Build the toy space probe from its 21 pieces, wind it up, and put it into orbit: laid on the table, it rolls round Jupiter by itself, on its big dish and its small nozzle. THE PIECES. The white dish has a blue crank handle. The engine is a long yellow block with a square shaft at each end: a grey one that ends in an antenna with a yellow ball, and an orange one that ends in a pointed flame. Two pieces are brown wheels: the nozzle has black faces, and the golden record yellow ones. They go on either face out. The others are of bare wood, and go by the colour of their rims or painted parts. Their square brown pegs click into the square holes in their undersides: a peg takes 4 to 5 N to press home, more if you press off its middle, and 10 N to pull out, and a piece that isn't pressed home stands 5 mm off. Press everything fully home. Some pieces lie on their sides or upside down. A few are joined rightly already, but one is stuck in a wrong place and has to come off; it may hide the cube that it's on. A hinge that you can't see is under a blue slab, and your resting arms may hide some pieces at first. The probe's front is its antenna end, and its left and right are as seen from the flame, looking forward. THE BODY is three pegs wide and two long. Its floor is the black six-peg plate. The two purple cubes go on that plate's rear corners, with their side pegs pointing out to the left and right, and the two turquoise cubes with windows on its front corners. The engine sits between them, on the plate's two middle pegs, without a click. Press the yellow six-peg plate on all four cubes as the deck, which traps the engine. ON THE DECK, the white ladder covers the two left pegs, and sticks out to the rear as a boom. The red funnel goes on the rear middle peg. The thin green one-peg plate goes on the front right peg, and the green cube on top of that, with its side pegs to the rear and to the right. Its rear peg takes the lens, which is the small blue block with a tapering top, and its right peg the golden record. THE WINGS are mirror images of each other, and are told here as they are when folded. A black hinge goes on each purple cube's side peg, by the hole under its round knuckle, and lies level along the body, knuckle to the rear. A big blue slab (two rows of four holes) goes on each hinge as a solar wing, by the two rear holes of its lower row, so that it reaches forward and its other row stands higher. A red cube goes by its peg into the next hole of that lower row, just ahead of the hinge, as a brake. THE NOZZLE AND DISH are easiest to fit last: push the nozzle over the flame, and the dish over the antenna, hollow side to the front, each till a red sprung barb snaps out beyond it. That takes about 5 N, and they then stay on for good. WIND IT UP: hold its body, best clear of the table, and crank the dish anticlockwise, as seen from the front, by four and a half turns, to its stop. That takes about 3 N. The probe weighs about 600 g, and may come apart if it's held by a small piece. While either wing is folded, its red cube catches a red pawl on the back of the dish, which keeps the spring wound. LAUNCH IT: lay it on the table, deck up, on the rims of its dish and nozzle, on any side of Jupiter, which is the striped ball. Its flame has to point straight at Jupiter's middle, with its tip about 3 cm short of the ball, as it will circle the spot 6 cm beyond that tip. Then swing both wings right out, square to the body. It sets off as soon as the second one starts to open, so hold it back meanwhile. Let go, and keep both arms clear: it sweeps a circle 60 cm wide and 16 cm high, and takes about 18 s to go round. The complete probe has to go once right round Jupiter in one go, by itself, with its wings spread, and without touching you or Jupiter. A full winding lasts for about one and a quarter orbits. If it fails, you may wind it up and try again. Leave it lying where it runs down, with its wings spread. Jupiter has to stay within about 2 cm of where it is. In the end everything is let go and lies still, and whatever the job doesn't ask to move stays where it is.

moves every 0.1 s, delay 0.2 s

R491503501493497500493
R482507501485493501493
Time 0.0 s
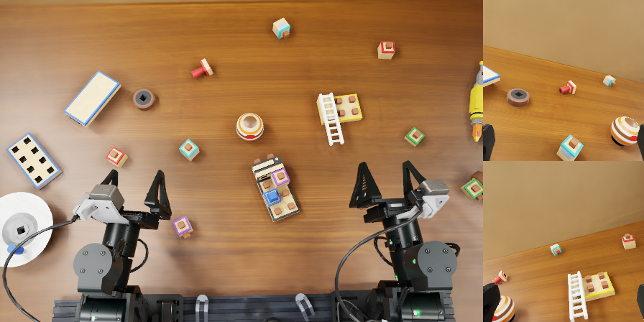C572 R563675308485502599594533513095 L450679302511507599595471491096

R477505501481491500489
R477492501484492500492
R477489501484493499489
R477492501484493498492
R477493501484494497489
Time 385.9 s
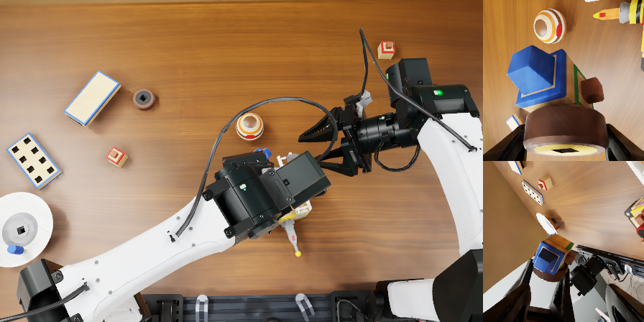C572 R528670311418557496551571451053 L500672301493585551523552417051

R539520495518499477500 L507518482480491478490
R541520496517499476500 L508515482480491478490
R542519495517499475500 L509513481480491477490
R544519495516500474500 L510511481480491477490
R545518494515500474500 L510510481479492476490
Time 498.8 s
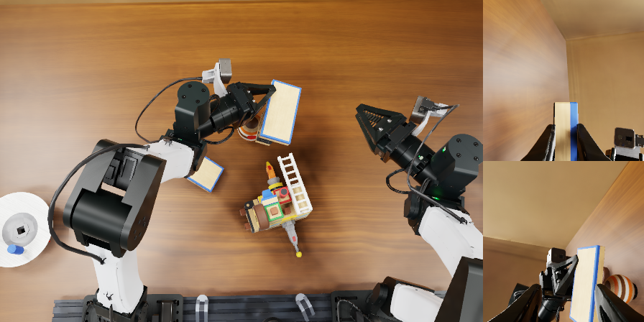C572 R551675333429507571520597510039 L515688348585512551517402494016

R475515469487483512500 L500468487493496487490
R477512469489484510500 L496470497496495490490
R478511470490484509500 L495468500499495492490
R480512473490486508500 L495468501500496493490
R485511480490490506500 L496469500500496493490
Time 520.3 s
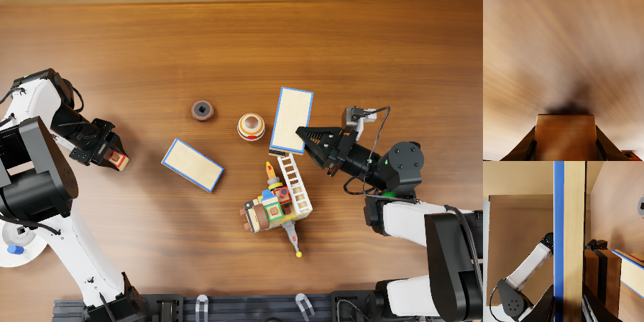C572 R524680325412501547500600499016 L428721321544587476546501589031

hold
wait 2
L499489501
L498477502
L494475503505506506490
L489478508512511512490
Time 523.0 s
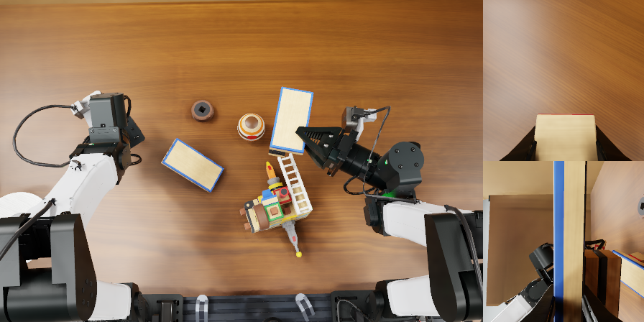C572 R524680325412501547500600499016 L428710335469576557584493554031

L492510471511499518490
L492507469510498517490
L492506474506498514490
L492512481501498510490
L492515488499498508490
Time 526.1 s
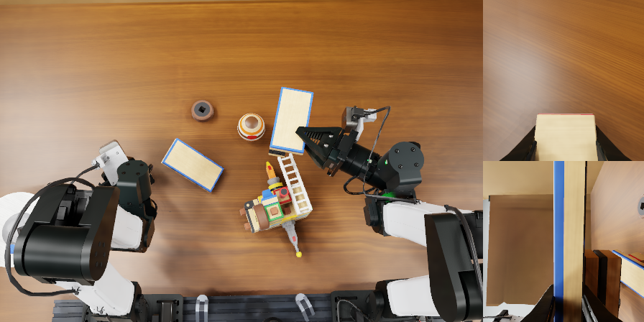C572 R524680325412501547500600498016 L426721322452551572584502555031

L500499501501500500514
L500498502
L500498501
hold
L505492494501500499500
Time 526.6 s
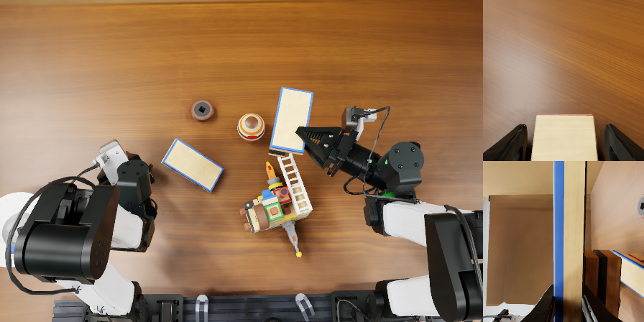C572 R524680325412501547500600498016 L426721322452550572584502555053

L510486488502499498500
L517476479502499498500
L520473470501498498500
L509477490497497497500
L497481515495495497500
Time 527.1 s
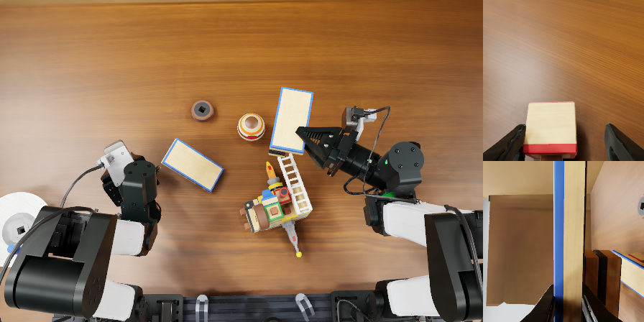C572 R524680325412501547500600498016 L433715317454553571585504552053

L493484536492496496500
L495486534496498496500
L492491532493499495500
L486495529489500496500
L484492534489500495500
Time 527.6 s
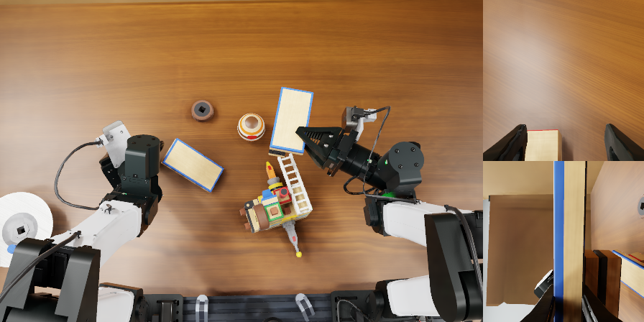C572 R524680325412501547500600498016 L431709326452562562583509555053

L482490535489501495500
L479493534488501494500
L477494531489501494500
L474495528488502492500
L471496526487502490500
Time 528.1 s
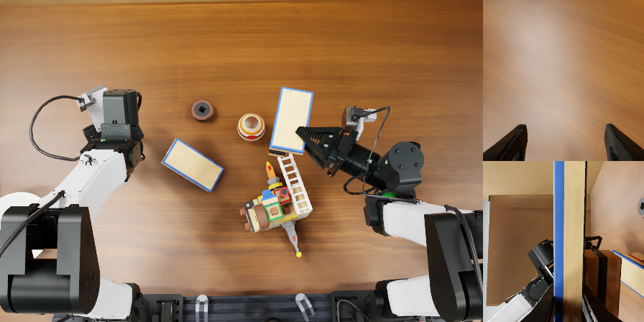C572 R524680325412501547500600498016 L421706339452574547581516557053

L476497521490502490500
L480498516489502488500
L482499510486502485500
L485499505486502482500
L490499500488501481500
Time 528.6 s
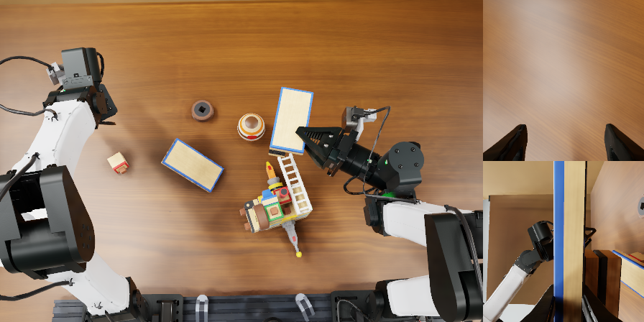C572 R524680325412501547500600498016 L409704345462588528582518555053

L504500493488501480500
L513501489488501479500
L523501483487501479500
L528500480487500480500
L533498477487499480500
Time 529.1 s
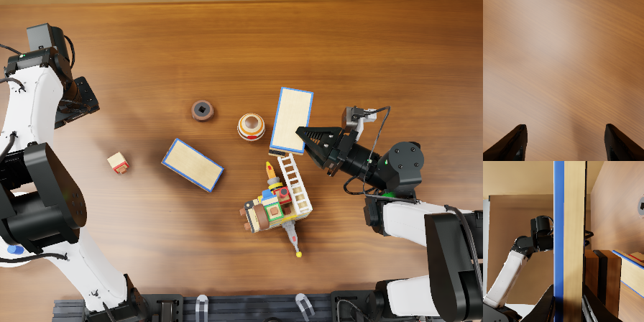C572 R524680325412501547500600498016 L408703340483598506585511552053

L534497477487498481500
L527498486491498486500
L524498489493496488500
L524497487492496488500
L525497485491496488500
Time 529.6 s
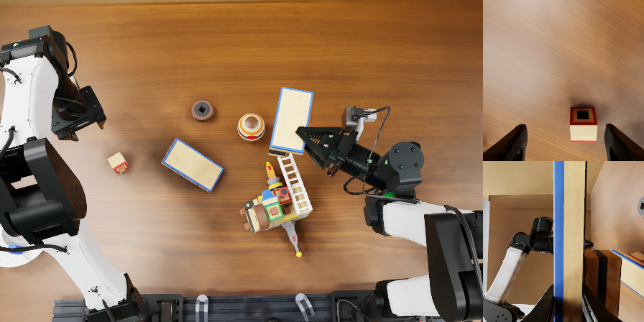C572 R524680325412501547500600498016 L416702331501599488586506551053

L523498489493496490500
L517499494496497492500
L513504497498497494500
L511508498498497495500
L510510496498497496500
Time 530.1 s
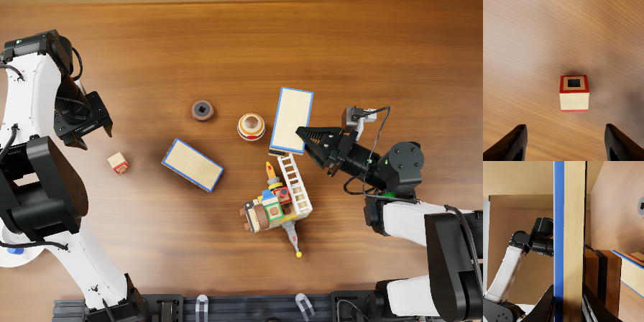C572 R524680325412501547500600498016 L422701326509598480586503552053

L511513494497497496500
L512515491496498496500
L512515490496498496500
L511513490496498496500
L511509490496498496500
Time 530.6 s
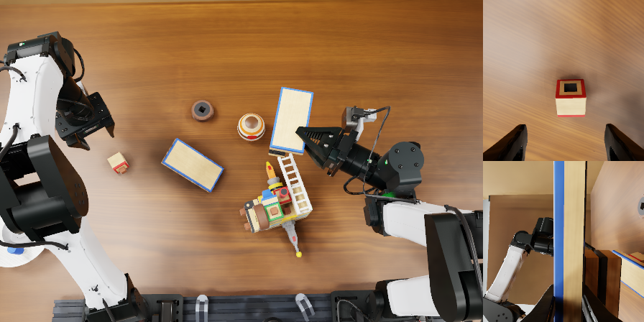C572 R524680325412501547500600498016 L422703327509598481585502552053

L510507492496498496500
L510506493497498496500
L509505493497497496500
L509505493497497496500
L509505493497498496500
L508504494497498497500
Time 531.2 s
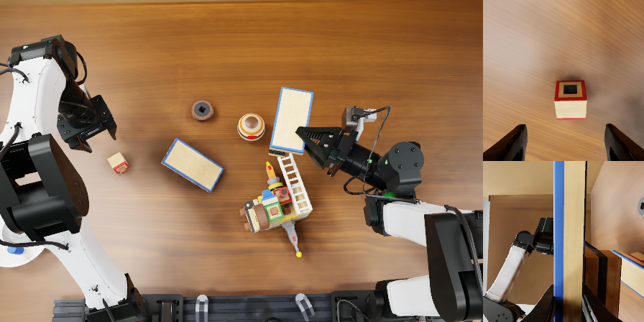C572 R524680325412501547500600498016 L423705326510597480585502553053

L506503496498499498500
L503502498
L501501499
hold
hold
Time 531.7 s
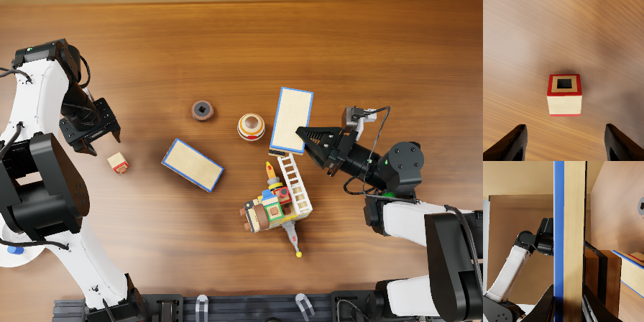C572 R524680325412501547500600498016 L425706325513597479584501554053

L501510497
L503518494500499500500
L505522490499498499500
L505519490
L505515492
L504512494500498500500
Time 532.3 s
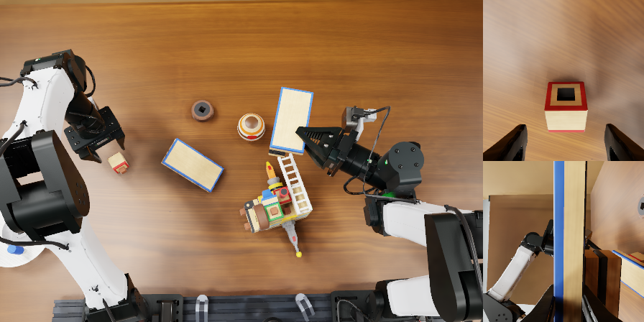C572 R524680325412501547500600498016 L426713322514596477584501555053

L503505497
L502503499
L501504499
L501505498500500500500
L501505498
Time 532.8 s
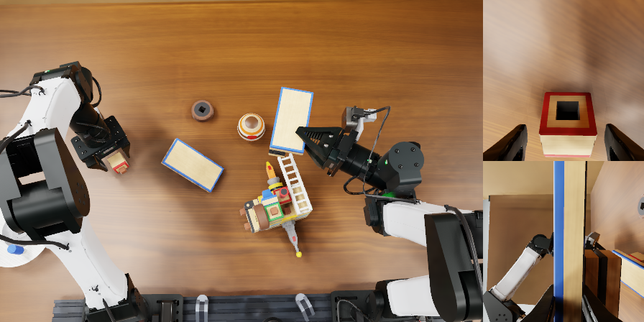C572 R524680325412501547500600498016 L427718320515596476583501556053

L501503500
L500499501
L500495502502500500500
L499495504
L499495503
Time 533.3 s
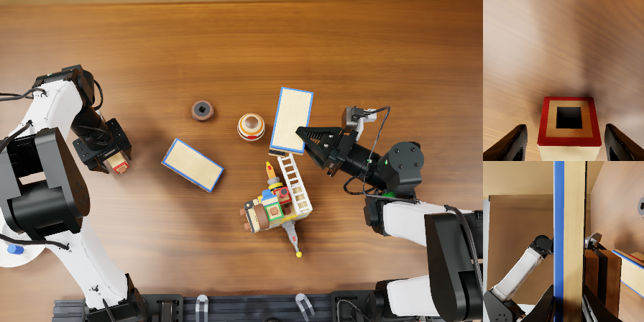C572 R524680325412501547500600498016 L428719319515596476582501557053

L499495503
L499495503
L499495503
L499495503
L499495503
L499495503
L499495503
L499496503
L499496503
L499496502
L499497501
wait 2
L499500501500500500467
L500500501500500500467
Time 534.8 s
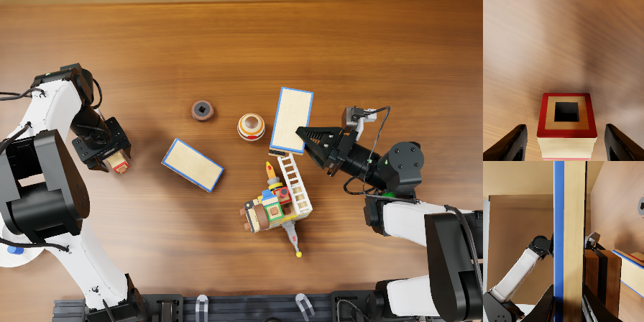C572 R524680325412501547500600498016 L428718320515596478582500557053

L500500501500500500485
L500500501500500501490
L499500501500500501490
L499500501500500500490
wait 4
R494501509504498494490
R488501519509496488490
R482495525517493483490
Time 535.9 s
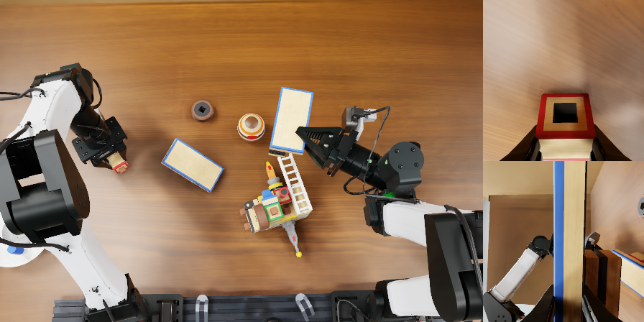C572 R524681325411504546502600495016 L428718320515596478582500557031

R480489527524490482490
R479491524526489481490
R478494521527488481490
R477494518527486482490
R478494517527486483490
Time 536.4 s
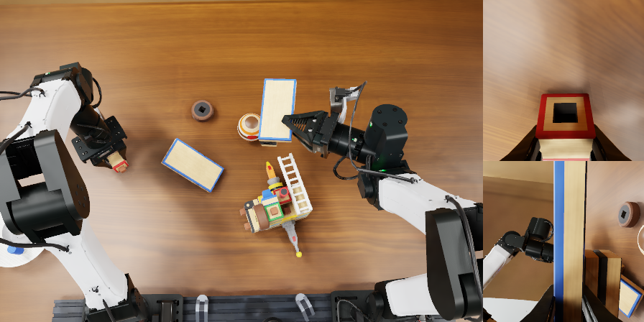C572 R516683333409518537523597509016 L428718320515596478582500557031

R478494514528485484490
R478494512527484485490
R478494510527482486490
R478494509527481487490
R478493507527480489490
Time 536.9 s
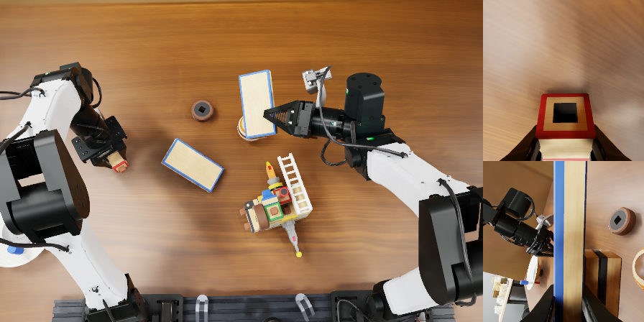C572 R508685336408531523538586534016 L428718320515596478582500557031

R477493505527480490490
R478493502526479492490
R478493500525478492490
R479493499525478494490
R479493498525477495490
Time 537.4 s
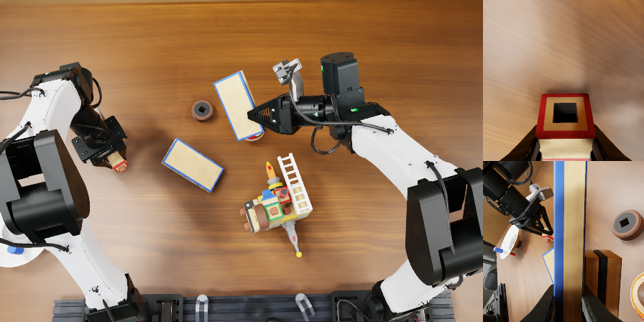C572 R500686336409542508537570561016 L428718320515596478582500557031

R480493496524476496490
R480493495523476497490
R480492493523475499490 L500487501500500501490
R481491491523475501490 L499474503501500501490
R482491490522475502490 L509467498503501495490
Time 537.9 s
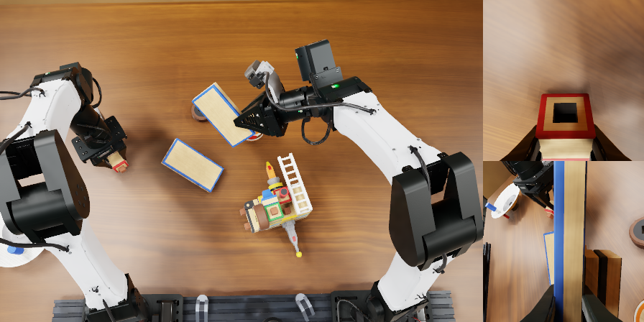C572 R493687332414550491522553582016 L427717320515596478582500557031

R482491488521474503490 L520465493506502489490
R483491487520474504490 L530463491509502482490
R483492486520474505490 L537463491512502478490
R484492484519474507490 L542467488511501475490
R485492483518474508490 L545470486510501473490
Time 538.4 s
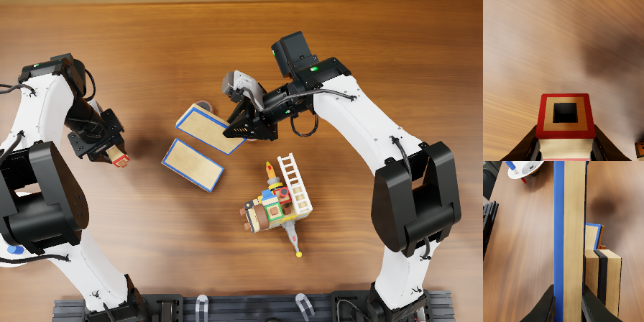C572 R488686325420554474495537593016 L433705320526595485582487555031

R485492482517474509490 L546470487510501473490
R486492482516474510490 L546468487511501472490
R486493482515474511490 L546465487511501473490
R488494483514476512490 L543466488511501474490
R489495488511481511490 L534472490509501479490
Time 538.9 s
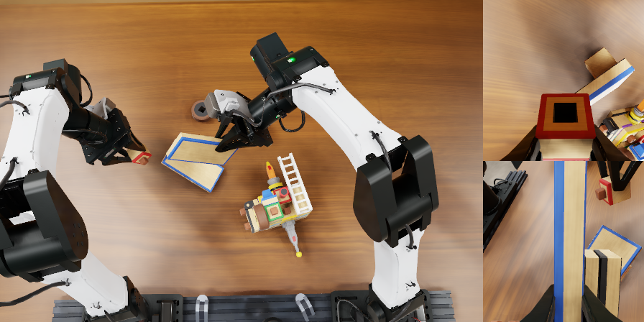C572 R484684316429556458464522590016 L447695318552585498574456551031

R492495494508488509490 L529476490507501482490
R493494499505494507490 L526479490507501484490
R495494500502497505490 L524481489506501486490
R495494500500498504490 L522482489505501487490
R495494500499499503490 L519485490505502489490
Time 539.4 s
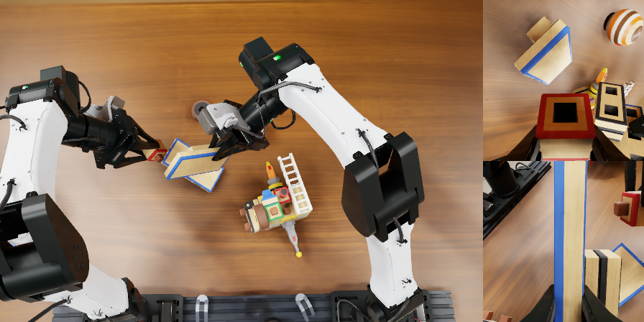C572 R483685313432556452449511585016 L455687316567574506564438546031

R495494500499499503490 L518489491504501491490
R496495499499499503490 L517492492503501493490
R496496498498500503490 L517493492502501493490
R497497498 L517494492501500493490
R498497499 L516494492500499494490
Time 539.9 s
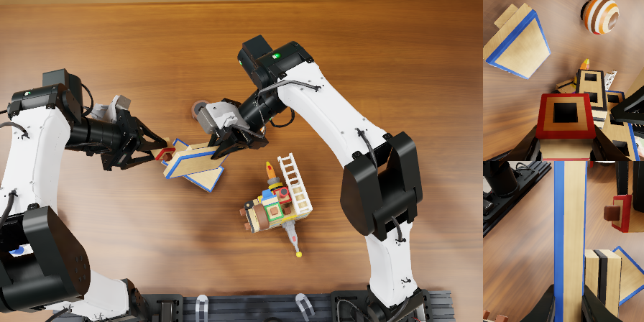C572 R482684313432555452448509585016 L459684316572569508560432541031

L513494491499499495490
L509495492499499495490
L507496492499499496490
L507497492499499496490
L507497492499499496490
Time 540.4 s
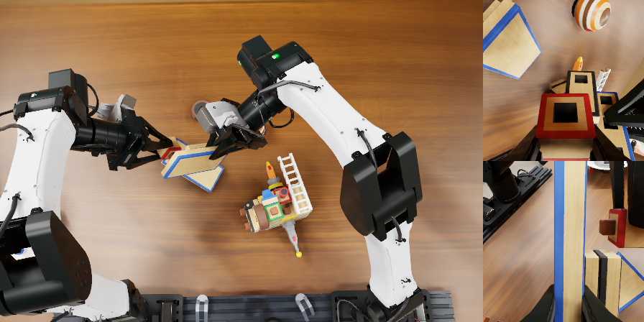C572 R482683313431553451447509585016 L462683316573567509559430541031

L506497494499500497490
L504497497
L502499498
L501500498
hold
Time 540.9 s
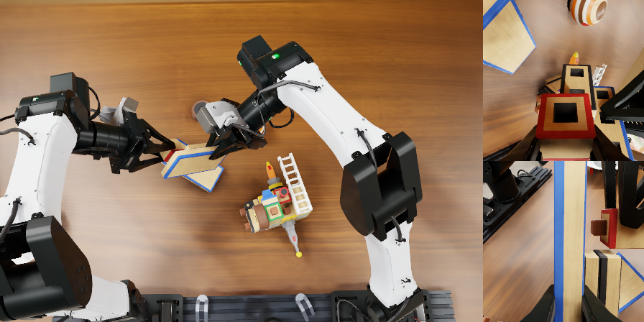C572 R482683313431553451448509585016 L463682315575565509557429541031

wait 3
L500500499
L501501498
L502502497
L502502496
L502501498500500499490
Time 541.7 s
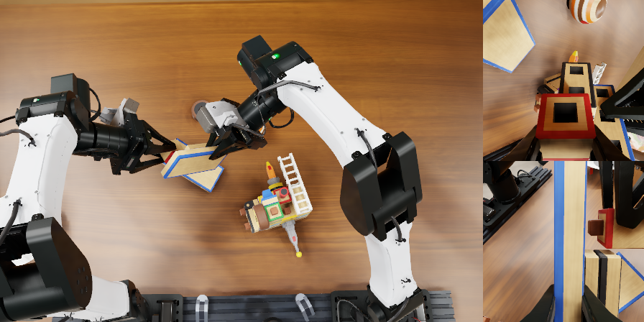C572 R482683313431553451448509585016 L464682313576565508557429541031

L503499500501500498490
L504498502502500497490
L504496502502500497490
L504496503502500497490
L504496503502500497490
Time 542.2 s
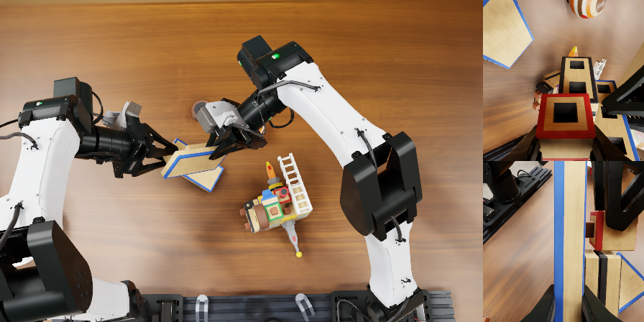C572 R482683313431553451448509585016 L465682313577563508555427541031

L503497503
L502497502
L501498502
L501499502
L500499502
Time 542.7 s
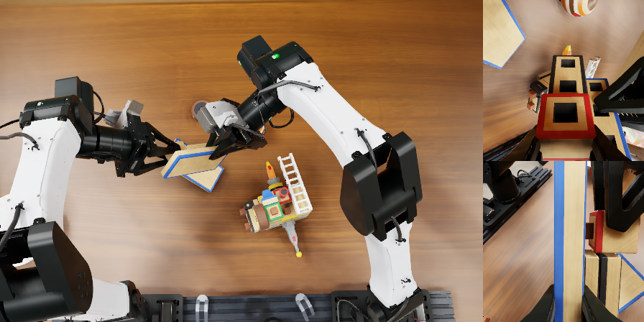C572 R482683313431553451448509585016 L466681313578561509554426540031

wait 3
L500499502
L499498502
L499498502
L499498502
L499498502
L499498502
L499498502
L499498502
L499498503
L500498503
L500499502
hold
hold
L500502501
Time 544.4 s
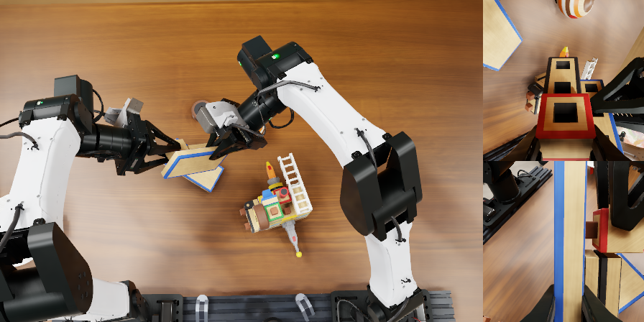C572 R482683313431553451448510585016 L466681314578561510553425539031

L500503501
L500503500
L500503500
L500503500
L500503500
L500503500
L500503500
L500503500
L500503499
L500502499
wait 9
R499501502502500500490
R498501504503500501490
R497501506504500502490
R496500506504500503490
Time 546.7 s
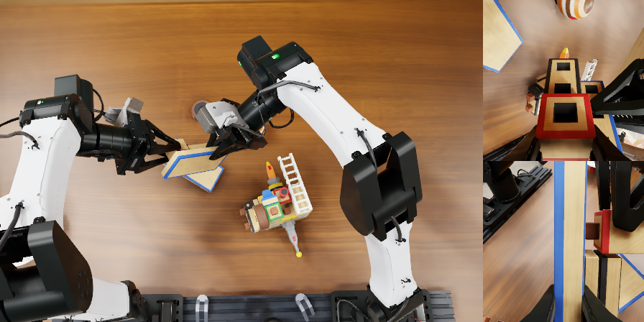C572 R482683313431553452448509585016 L466681314579561510553425539031

R496498504503500503490
R495497504502500504490
R495495503502500504490
R495494503501500505490
R496496503502500503490
